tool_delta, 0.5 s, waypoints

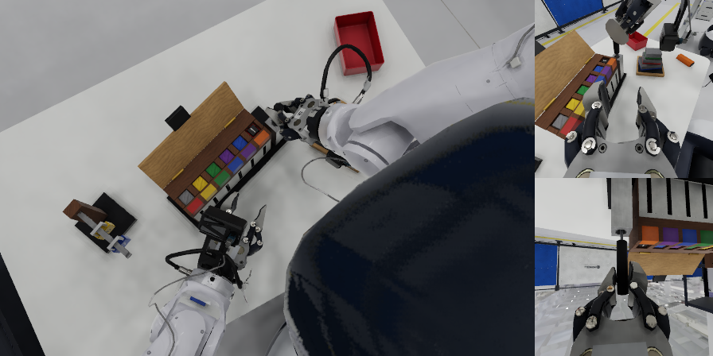R 20 846 286, -57 72 41, -59 0 -81, 18. L -31 852 119, 38 27 88, 92 0 -40, 45. Camera 1023, 0 98 19, 100 0 0

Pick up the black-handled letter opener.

R449501447500500500482 L500500500500500500499
